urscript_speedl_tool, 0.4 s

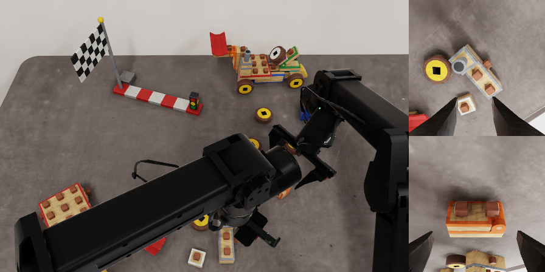R 196 661 362, -39 87 -31, 61 -1 -79, 81. L 51 583 211, 1 99 11, 77 7 -64, 32. Camera 714, 0 81 58, 100 0 0

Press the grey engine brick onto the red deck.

speedl(in_tool([0.000, 0.000, 0.000, 0.00, 0.00, 0.00]), a=5) # right
rq_move(18) # right
speedl(in_tool([-0.005, 0.001, 0.122, -0.07, -0.21, -1.41]), a=5) # left
rq_move(165) # left
